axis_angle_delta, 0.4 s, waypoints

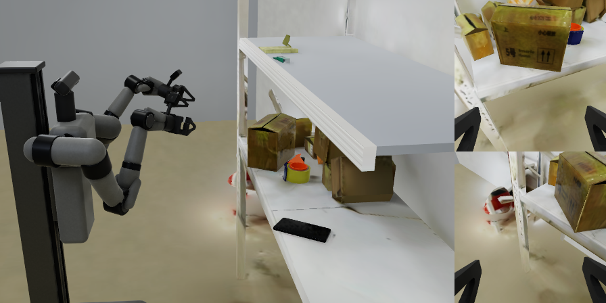R 402 248 215, 58 75 -33, 79 -62 -1, 90. L 422 524 232, 89 -29 -35, -31 -95 0, 89. Base. Camera 433 -1690 814, 6 94 -34, 100 -7 0

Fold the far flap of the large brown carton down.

right rotation: 0.17 0.22 -0.96 0.1; gripper: 8.9
left position: 0.0 0.0 0.0
base: 1.9 -0.2 -0.6
